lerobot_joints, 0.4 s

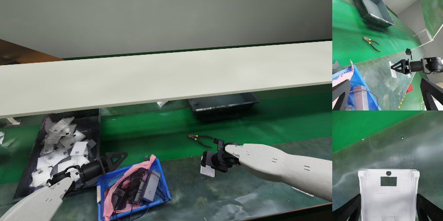R joints -52 -50 88 98 -131 -14 -48, 539 -146 91, 28 20 -94, -21 -94 -26, 67. L joints -14 55 -13 -107 92 22 21, 497 238 247, 59 -78 -20, -36 -48 80, 89. Torso joints -211. Base. Camera 156 60 836, 71 0 -70, -1 -100 0
{"right_j1.pos": -52.5, "right_j2.pos": -49.6, "right_j3.pos": 87.7, "right_j4.pos": 97.8, "right_j5.pos": -130.8, "right_j6.pos": -13.6, "right_j7.pos": -47.8, "right_grip.pos": 74, "left_j1.pos": -13.9, "left_j2.pos": 55.4, "left_j3.pos": -12.5, "left_j4.pos": -107.5, "left_j5.pos": 91.7, "left_j6.pos": 22.2, "left_j7.pos": 20.9, "left_grip.pos": 99, "t1.pos": -211.4, "forward.pos": 0.0, "left.pos": 0.0, "turn_left.pos": 0.0}

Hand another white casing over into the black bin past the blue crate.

{"right_j1.pos": -47.4, "right_j2.pos": -55.8, "right_j3.pos": 81.1, "right_j4.pos": 102.9, "right_j5.pos": -126.4, "right_j6.pos": -14.9, "right_j7.pos": -31.9, "right_grip.pos": 29, "left_j1.pos": -13.5, "left_j2.pos": 52.1, "left_j3.pos": -14.9, "left_j4.pos": -107.7, "left_j5.pos": 91.6, "left_j6.pos": 22.7, "left_j7.pos": 25.1, "left_grip.pos": 100, "t1.pos": -211.4, "forward.pos": 0.0, "left.pos": 0.0, "turn_left.pos": 0.0}
